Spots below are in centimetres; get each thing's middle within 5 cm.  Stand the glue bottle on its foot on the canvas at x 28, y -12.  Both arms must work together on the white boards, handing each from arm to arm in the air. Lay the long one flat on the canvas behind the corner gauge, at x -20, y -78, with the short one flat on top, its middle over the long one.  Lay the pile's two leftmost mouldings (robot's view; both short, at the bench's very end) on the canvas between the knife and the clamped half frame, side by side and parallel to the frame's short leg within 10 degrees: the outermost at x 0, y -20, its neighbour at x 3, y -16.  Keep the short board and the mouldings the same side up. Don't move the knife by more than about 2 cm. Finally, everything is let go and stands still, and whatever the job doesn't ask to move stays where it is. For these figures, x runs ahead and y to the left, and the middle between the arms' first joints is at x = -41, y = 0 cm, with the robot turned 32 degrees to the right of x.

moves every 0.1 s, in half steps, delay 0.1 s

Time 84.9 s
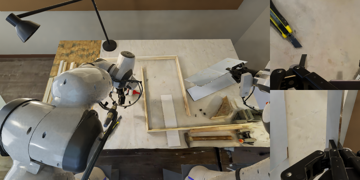C563 R645686379465561571472421554004e600575267 L472711339476594477482519597088e456576264

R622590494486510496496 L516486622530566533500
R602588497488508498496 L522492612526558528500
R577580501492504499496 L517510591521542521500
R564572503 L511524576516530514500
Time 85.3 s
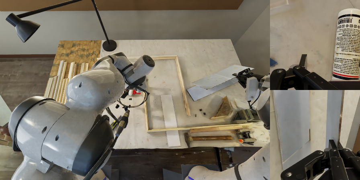C563 R661700377471566569474425561004e605582276 L477706354454589506521504598088e461578265

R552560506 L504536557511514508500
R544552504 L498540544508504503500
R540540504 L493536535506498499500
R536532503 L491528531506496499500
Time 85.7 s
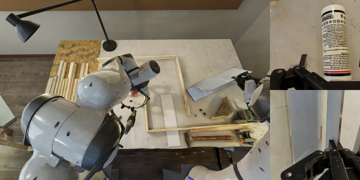C563 R664707377471567568474426562004e607587281 L478710358451586513529503596088e464580267

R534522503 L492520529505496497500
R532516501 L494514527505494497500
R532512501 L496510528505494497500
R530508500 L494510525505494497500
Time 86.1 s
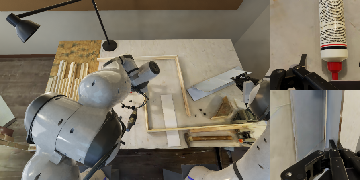C563 R664709377471567568474426562004e608589283 L478711358451586513530503595088e465581268

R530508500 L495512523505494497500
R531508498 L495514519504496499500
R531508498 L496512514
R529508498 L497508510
